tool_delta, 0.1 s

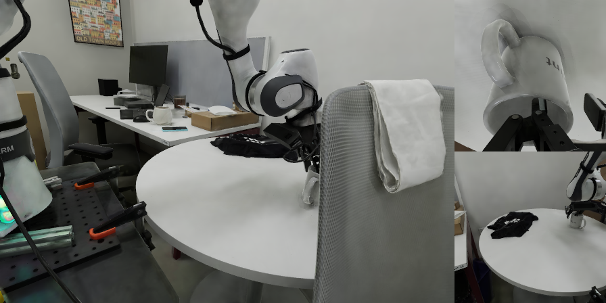R 271 270 619, 34 93 11, -32 0 95, 46. Camera 342, 2 34 94, 100 -6 0

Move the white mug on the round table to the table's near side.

R496500499500499500499
